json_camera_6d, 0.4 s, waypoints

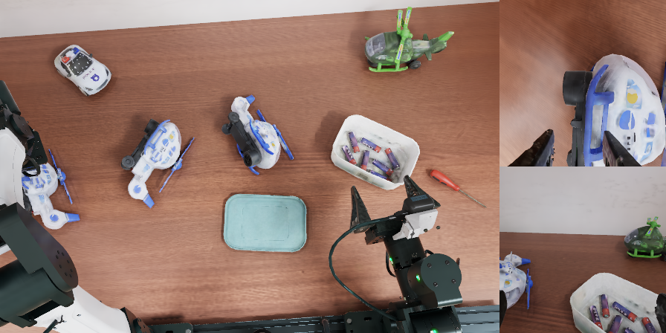R 237 39 739, -22 -90 39, 98 -19 11, 97. L -477 -4 829, -50 23 83, 79 -27 55, 29. Camera 900, 0 -32 -95
{"right": {"position": [0.237, 0.039, 0.739], "rotation": [0.022, -0.399, -0.917, 0.976, -0.189, 0.106], "gripper": 0.097}, "left": {"position": [-0.477, -0.004, 0.829], "rotation": [-0.354, -0.934, 0.045, 0.787, -0.272, 0.554], "gripper": 0.029}}

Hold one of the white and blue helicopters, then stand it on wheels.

{"right": {"position": [0.237, 0.039, 0.739], "rotation": [0.023, -0.399, -0.917, 0.976, -0.189, 0.106], "gripper": 0.097}, "left": {"position": [-0.478, 0.013, 0.847], "rotation": [-0.347, -0.934, 0.080, 0.804, -0.252, 0.538], "gripper": 0.029}}
